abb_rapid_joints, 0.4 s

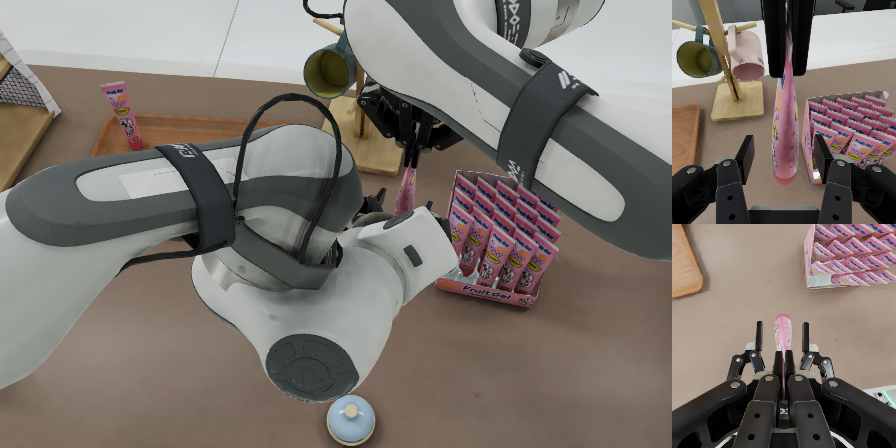R joints 71 11 -35 -81 5 90 50, 458 -25 340, 1 0 -100, -20 -98 0, 5. L joints -32 -8 -23 -131 88 151 -109, 461 -24 245, 85 -20 -49, -23 -97 -1, 57. Camera 2 2 851, 57 7 -82, 12 -99 -1
T_ROB_R: MoveAbsJ [70.7,10.8,-35.0,-80.6,5.1,89.5,49.7], vmax, fine, tool0;
T_ROB_R: g_MoveTo 4.6;
T_ROB_L: MoveAbsJ [-32.2,-7.9,-23.0,-130.5,87.9,151.1,-109.1], vmax, fine, tool0;
T_ROB_L: g_MoveTo 57.4;

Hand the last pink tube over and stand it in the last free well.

T_ROB_R: MoveAbsJ [68.9,12.6,-35.2,-78.9,6.1,89.4,46.7], vmax, fine, tool0;
T_ROB_R: g_MoveTo 0.0;
T_ROB_L: MoveAbsJ [-33.1,-11.9,-22.7,-133.4,84.9,151.5,-107.2], vmax, fine, tool0;
T_ROB_L: g_MoveTo 57.9;
